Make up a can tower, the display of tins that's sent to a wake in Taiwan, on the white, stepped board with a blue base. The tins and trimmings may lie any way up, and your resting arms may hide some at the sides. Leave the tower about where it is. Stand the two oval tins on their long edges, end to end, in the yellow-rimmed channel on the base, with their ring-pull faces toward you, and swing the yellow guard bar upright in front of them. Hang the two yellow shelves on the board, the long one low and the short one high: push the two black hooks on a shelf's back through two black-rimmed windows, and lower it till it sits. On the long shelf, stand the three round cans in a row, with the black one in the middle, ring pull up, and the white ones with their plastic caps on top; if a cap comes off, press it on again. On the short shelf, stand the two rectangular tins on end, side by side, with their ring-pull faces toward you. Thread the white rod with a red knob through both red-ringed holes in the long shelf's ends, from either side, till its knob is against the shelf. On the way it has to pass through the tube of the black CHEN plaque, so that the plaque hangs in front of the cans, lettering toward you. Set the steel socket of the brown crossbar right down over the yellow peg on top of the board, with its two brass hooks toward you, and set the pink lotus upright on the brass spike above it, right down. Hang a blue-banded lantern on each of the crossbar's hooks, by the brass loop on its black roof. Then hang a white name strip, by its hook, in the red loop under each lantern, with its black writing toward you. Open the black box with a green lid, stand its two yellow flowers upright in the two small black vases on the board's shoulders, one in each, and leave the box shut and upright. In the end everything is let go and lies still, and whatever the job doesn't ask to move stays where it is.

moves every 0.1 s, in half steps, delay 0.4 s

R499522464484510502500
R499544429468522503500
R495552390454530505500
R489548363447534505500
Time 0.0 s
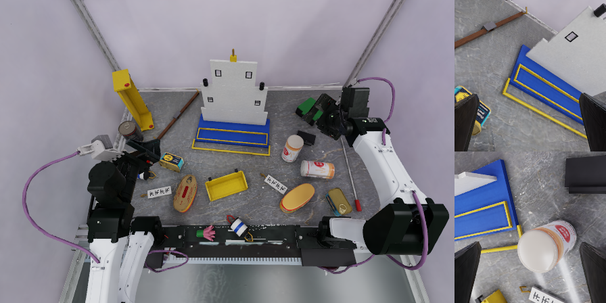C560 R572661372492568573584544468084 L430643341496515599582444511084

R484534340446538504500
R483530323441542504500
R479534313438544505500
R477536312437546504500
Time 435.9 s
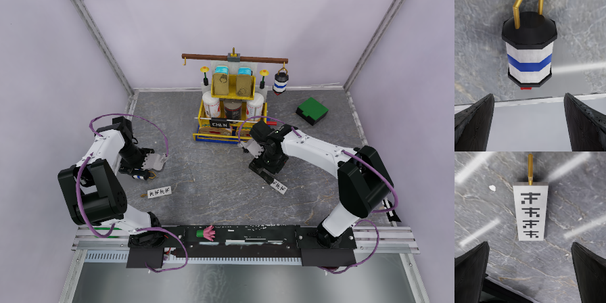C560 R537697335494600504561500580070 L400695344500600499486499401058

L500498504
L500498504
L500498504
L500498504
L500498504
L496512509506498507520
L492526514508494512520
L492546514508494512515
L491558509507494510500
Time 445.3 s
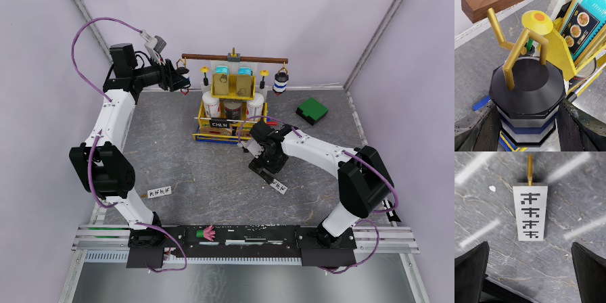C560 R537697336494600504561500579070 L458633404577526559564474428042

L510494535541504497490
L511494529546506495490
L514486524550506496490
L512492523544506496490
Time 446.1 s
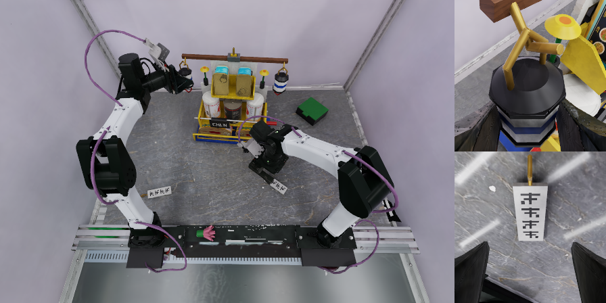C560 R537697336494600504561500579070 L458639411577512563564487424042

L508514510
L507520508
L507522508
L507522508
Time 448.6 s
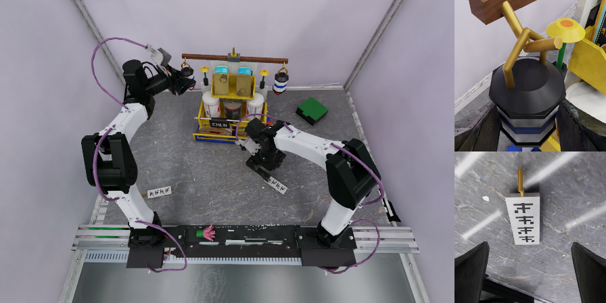C560 R536699339502600500563499578070 L460640413578504562562496422042

R513552475490494493500
R517540472490494493500
R517532472489494491500
R513526475489496491500
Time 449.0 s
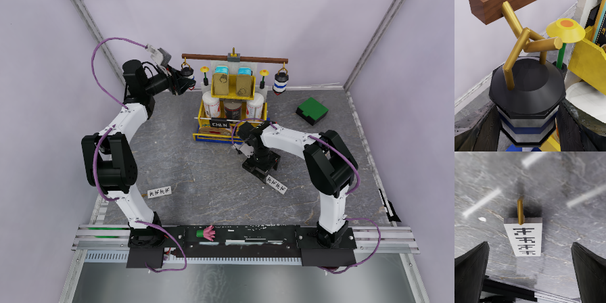C560 R535707340510599493563499578070 L460640413578504562562496422042

R513524475489496491500
R513524475491496491500
R513522475490494493500
R512520477490494493500
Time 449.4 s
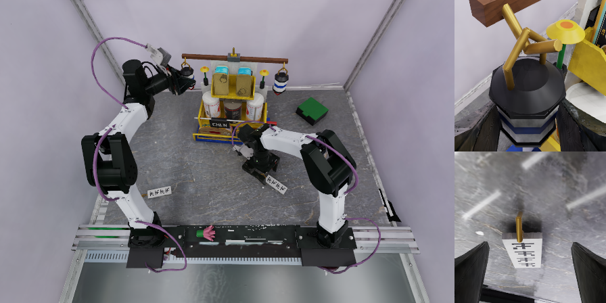C560 R535709339510599493563499578070 L460640414578503562562496422042

R508514482492496494500
R504506491495498496500
R502500495
R504498495
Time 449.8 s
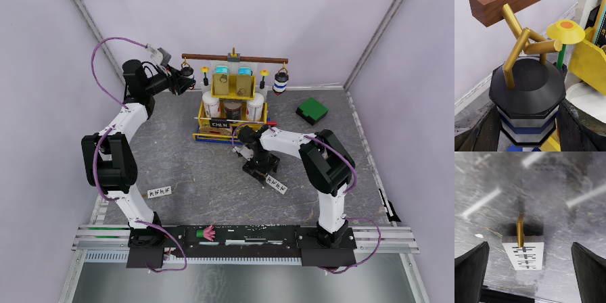C560 R536711338511599492563500578070 L460640414578503562562496422042

R504498495
R504498495
R504498495
R502500496
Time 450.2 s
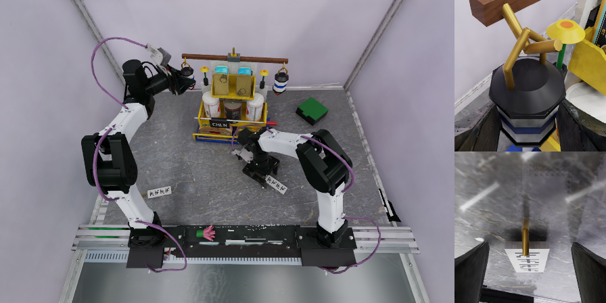C560 R536713337513599490562500579070 L460640413578504562562496422042

hold
hold
R500500500500500500460
R500500500500500500460
R500500500500500500460
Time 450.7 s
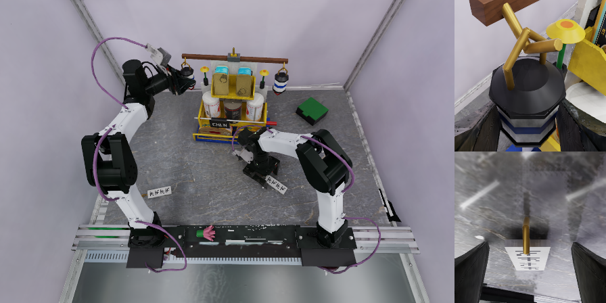C560 R536712337514598489562500579070 L460640413578504562562496422042

R500500500502500501466
R500500500502500501466
R499500502501500503466
hold
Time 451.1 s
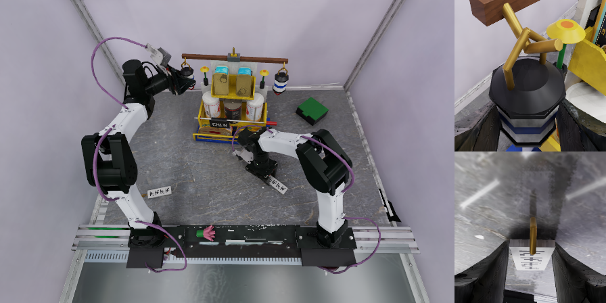C560 R536712336514598489562500579034 L460640414578504562562496422042

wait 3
L501500498500500500540
L502502496500502500540
R494476513510500507490 L482500477496504498540
R488452521518500513490 L464496458494504499507
R485422539535504516490 L447482443486494492500
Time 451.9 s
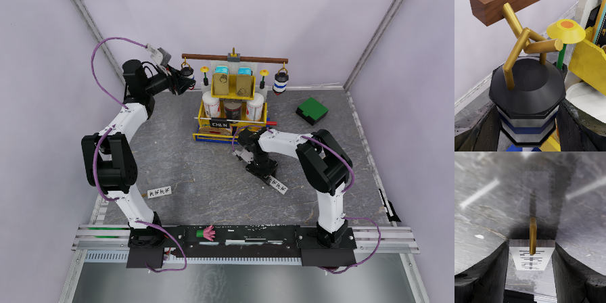C560 R537712336514598489561500579034 L460640414578504562562496422042

R479396556549508518490 L429474438481482485500
R481366577566514519490 L433462430479470473500
R489348587573520518490 L442458430480464467500
R498336591575524518490 L454470422480460461500
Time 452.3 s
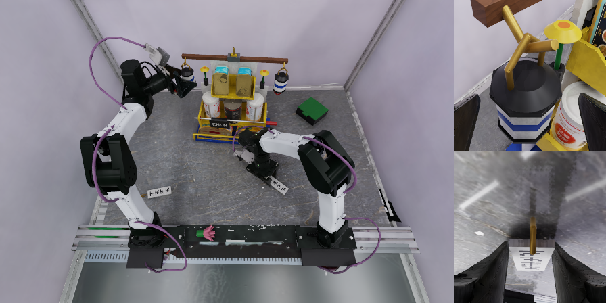C560 R537711336512599491561500579034 L458638412578503562562496422083

R505328596577528519490 L461474421484458458500
R506320599580532523490 L472490415484460453500
R509316598581534525490 L482498413485462451500
R509316596581536530490 L485512412485462445500
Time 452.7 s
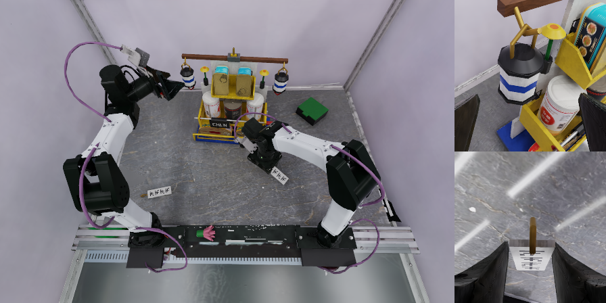C560 R536694343504599516564485575034 L449630400570500572571484431083

R510314599582538532490 L489520412487460441500
R508316600583542535490 L490532410488460438500
R508316600584544538490 L491538408489462436500
R507334597582544541490 L484554414487462435500
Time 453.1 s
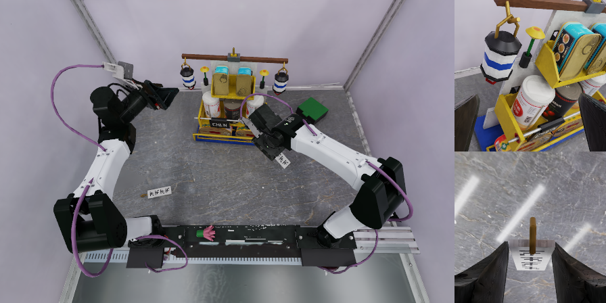C560 R537674353499589546572469562034 L446625385555492583577466446083

R509350592580546542490 L481568419486462434500
R508368589578546546490 L482574433486466439500
R508390585575544547490 L482576443485472445500
R508426580566540543490 L479572460486476454500
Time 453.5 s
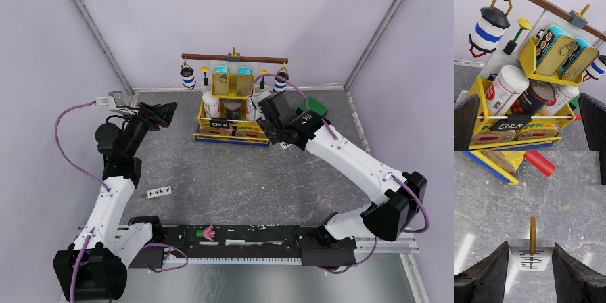C560 R538656363498570571583462541034 L446627367536483592572443461083

R506446579561538540490 L478570470487480461500
R506456575557536539490 L489560480490488474500
R505466572555534538490 L498548484494496484500
R506480570551530538490 L502540495494498493500
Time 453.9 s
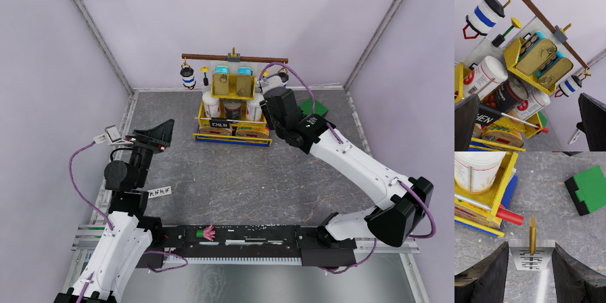C560 R537645373501547588592466517034 L446631352519473594557425467083

R508488569549528537490 L502540505492498499500
R514490567547528537490 L503544512488500501500
R514490566547528537490 L505544513488500503500
R515492559544526535490 L505544513488500503500
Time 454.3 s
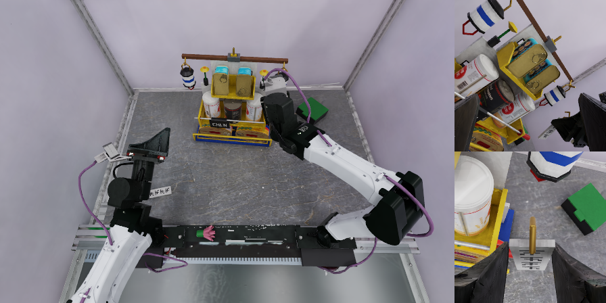C560 R537647381508531595596473500034 L445633346510468594547418467083

R517494554542524534490 L508544512488502503500
R520490548537522530490 L506540511489500504500
R520490544533520528490 L505528509492502503500
R516484542525516522490 L504514506
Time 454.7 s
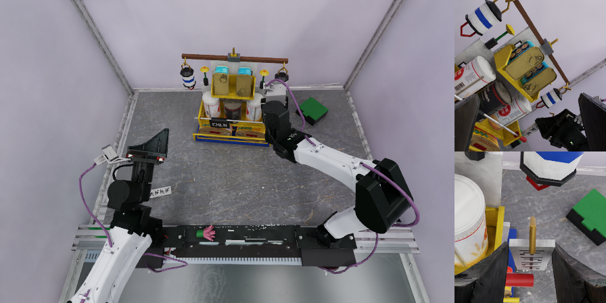C560 R539655388515520597598482489034 L445633346509467594546417467083

R511482540519510515490 L501504503
R508474532516508514490
R506468527516506514490 L503498499
R501460522516506514490 L503496499
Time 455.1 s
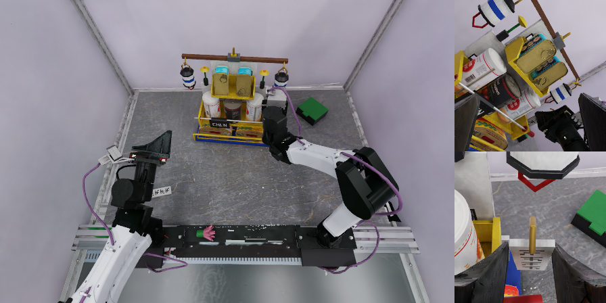C560 R540662393521512597597489480034 L445638347510472596546416471083

R500458520518506514490 L501496498
R500458520516504514490
R500458520516504514490
R501462518514504513490
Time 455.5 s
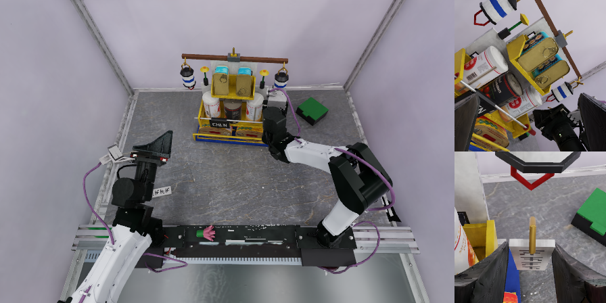C560 R542664395523512597597490478034 L446638347510473596547416471083

R500468515511504509490
R499480508508502506490 L498498499
R501494503 L498498499
L498498499
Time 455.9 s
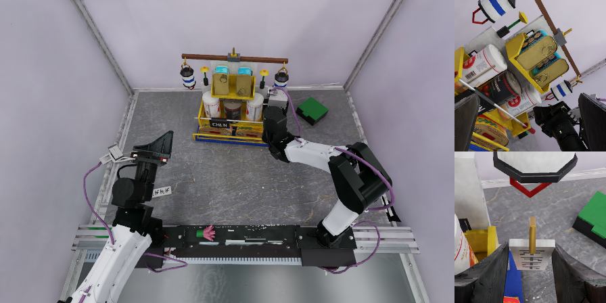C560 R542662396523510597597493477034 L446638347511473596547416471083

R501506498
R501508498
R501508498
R501506498
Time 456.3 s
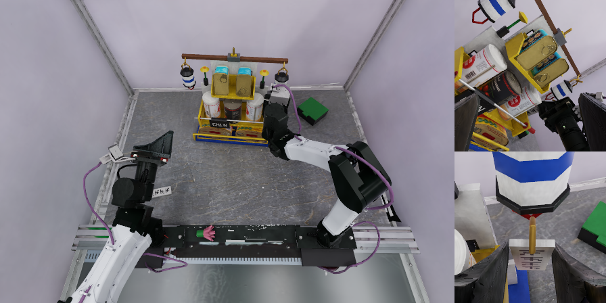C560 R541658398524505597597498476034 L446638347511473596547416471083

R501506498
R501504498
R501506498
R501506498
R498506499496490498490
R495508502497480497490
R495508506499476497490
R495508506499472497490
R495494511502476501490
R494486513505482504490
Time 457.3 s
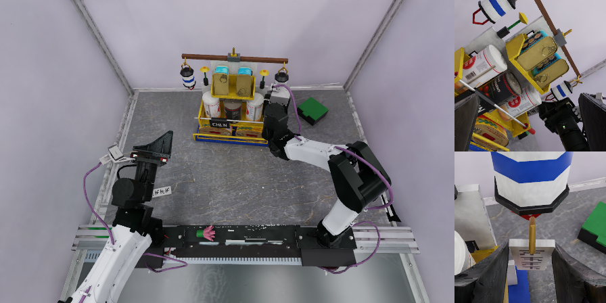C560 R542659399524505597597498476034 L446638347511473596547416471083

R492480507505488504490
R490480502505490502490
R489480500505492502490
R489480500505492502490
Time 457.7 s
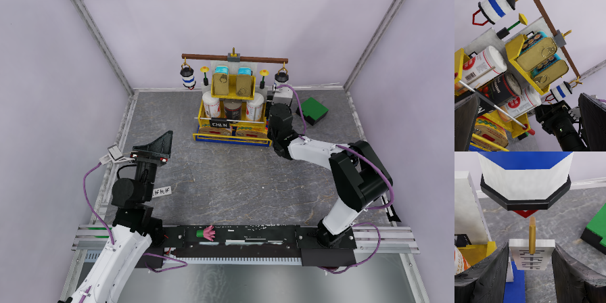C560 R543662400517508598599497484034 L446638347511472596546416471083

R492480499505494502490
R492480499505494502490
R495480498505496502490
R496482498505496502490
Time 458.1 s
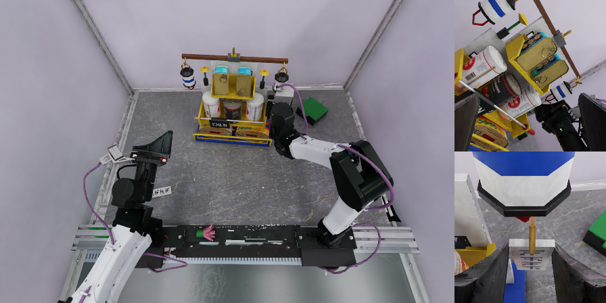C560 R543662401514508599599497486034 L446638347511472596546416471083

R499484497
R499486497
R502494496
R503502497
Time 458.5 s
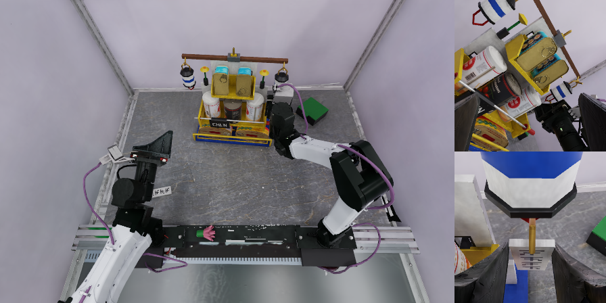C560 R542662401512508599599498488034 L446638347511472596546416471083

R503508499
R503510499
R503508499
R503506499
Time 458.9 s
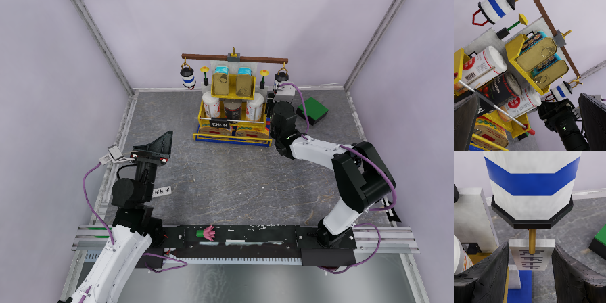C560 R542659401511505599599500489034 L446638347511472596546416471083

R502506501
hold
hold
hold
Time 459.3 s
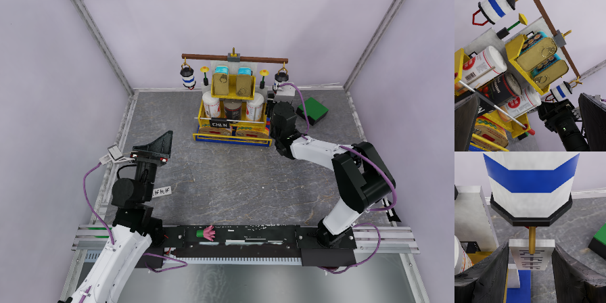C560 R542659401511505599599499489034 L446638347511472596546416471083

hold
R496498509
R492496518502498501490
R493496521
R491496525
R490502526500496500490
R490506526
R492528523486498502490
R494546519476498505490
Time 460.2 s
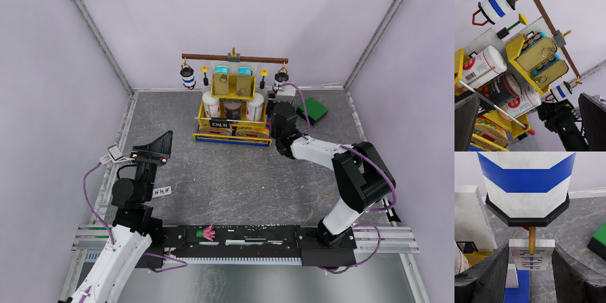C560 R543660402511506599599499489034 L446638347511472596546416471083

R492536512473500506490
R493526501473500506490
R494516499479500504490
R494502499485500504490
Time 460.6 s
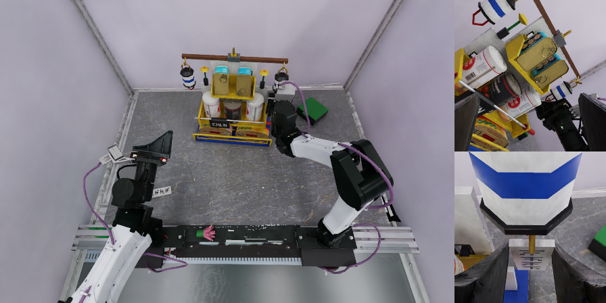C560 R543661404510508599599498490034 L446638347511472596546416471083

R496500500490500502490
R496498498492500503490
R496498498495500502490
hold
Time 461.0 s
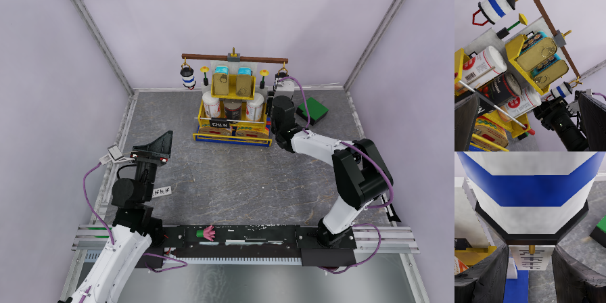C560 R543664404510518598599498490034 L446638347511472596546416471083

hold
R497498501
R497498501
hold
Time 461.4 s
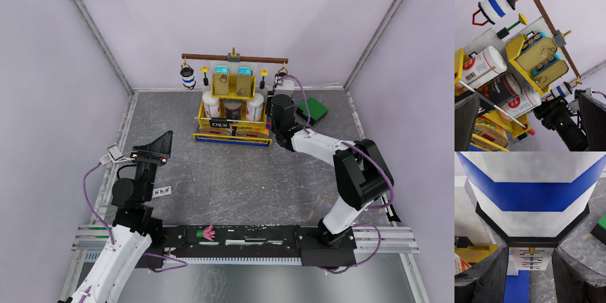C560 R542664404510520598600498490034 L446638347511472596546416471083

hold
hold
hold
hold
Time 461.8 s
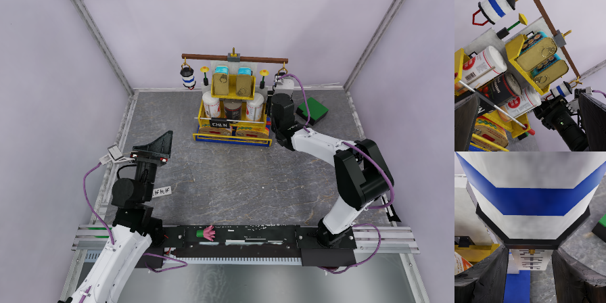C560 R542664404509521597600499491034 L446638347511472596546416471083

R500498500500500500518 L499504502497500501467
R502500501501502498518 L499510502496500500467
R502504477500504500517 L491520500485496495476
R503504453500506500500 L481532498475492491500
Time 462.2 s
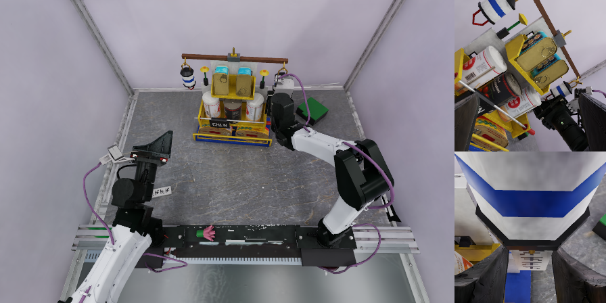C560 R542664404509522597600499491034 L446638347511472596546416471083

R499486438508506512500 L476544494466490489500
R495472432515504524500 L474548490460490486500
R492460426521500540500 L477548483455494484500
R495456423524498548500 L478550475451498482500
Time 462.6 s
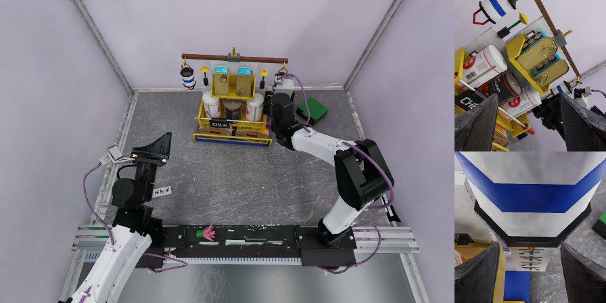C560 R542665403510523597600499490050 L445639347510474596546416472051

R500454412525494557500 L477554468446500483500
R498448407526488560500 L480556462443502481500
R507448407526486564500 L482560457439504479500
R515452408526486564500 L484560453436506476500
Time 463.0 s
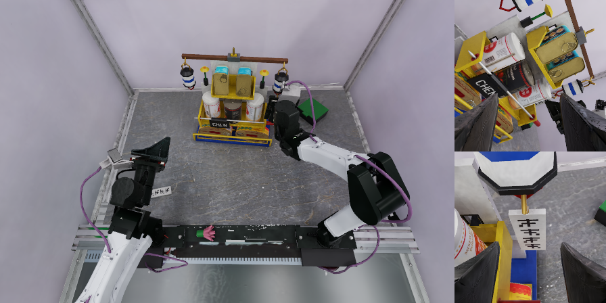C560 R542660393508519598599510490050 L443645345507489599541410487051

R521458409526482564500 L483558451437506478500
R525466410524480563500 L485556451438508481500
R529478412520476562500 L484554449439508479500
R530486415519474561500 L480552447439506479500
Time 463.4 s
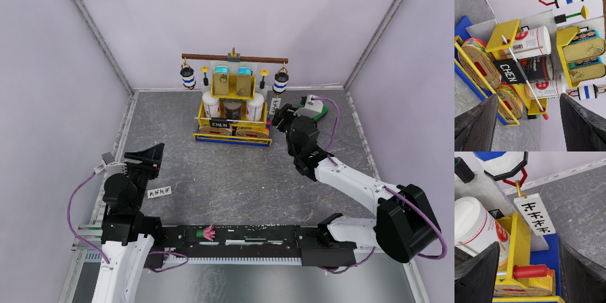C560 R546651379502508600593537495050 L437651341503511599533406510051

R525498419517474556500 L472550446437500478500
R518508425512472551500 L469548447436498478500
R510516439508474541500 L461554445433494479500
R506522448504476535500 L450558445429488481500
